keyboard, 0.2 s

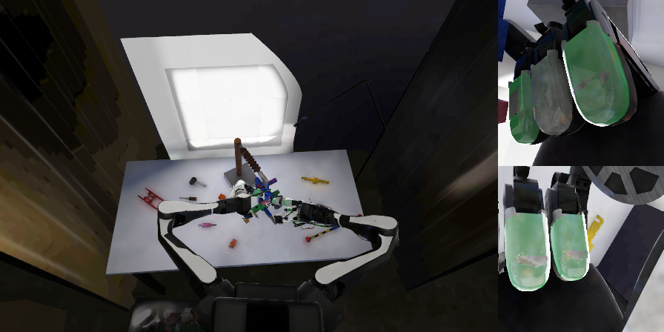R 139 1204 607, -56 13 82, -51 -84 -21, 64, tips 42 120 77, 48 31 83, 24 79 11, 36 79 -5, 51 78 -21. L 45 1169 646, 78 43 45, -62 52 58, 20, tips 22 -97 66, 22 -49 70, 16 -78 7, 32 -76 -5, 50 -74 -17. Camera 1306, 0 83 56, 100 0 0

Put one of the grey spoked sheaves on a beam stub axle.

R> a2 f1 w4 x21 L> x16
